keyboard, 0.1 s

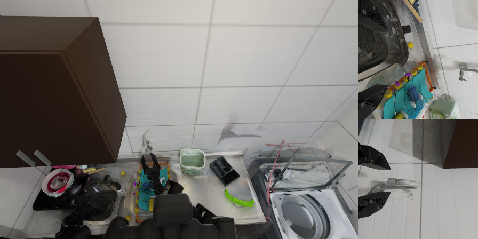R -191 971 590, -39 4 92, 92 1 39, 47. L -464 1121 367, 29 60 75, 93 2 -38, 103. Camera 1352, 2 72 70, 100 -3 0

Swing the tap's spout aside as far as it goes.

R> a2 r1 w10 x18
